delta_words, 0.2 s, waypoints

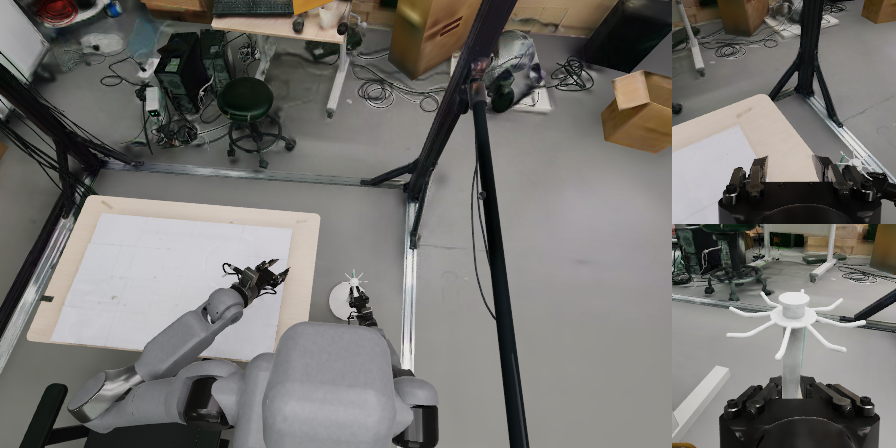R 104 1580 398, -24 47 85, 96 0 26, 19. L -164 1153 363, 42 66 62, 83 0 -56, 49. Camera 1287, 2 91 41, 100 -2 0

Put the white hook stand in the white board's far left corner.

R up 7 tipaway 0 close 19 L right 1 away 1 tipaway 0 close 1
